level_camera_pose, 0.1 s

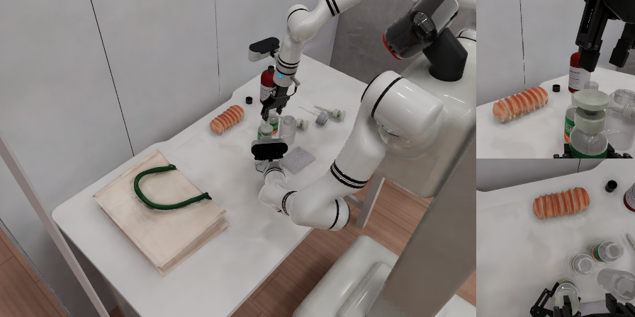R 105 802 942, -15 98 11, 79 5 61, 49. L 93 920 910, -3 37 93, 100 -5 5, 45. Camera 974, 0 73 68, 100 0 0
R526701486485598511579505561049 L523730477497537593600495505045

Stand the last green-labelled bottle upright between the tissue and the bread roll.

R525701483487598512579503561050 L524731478498536593600497503000
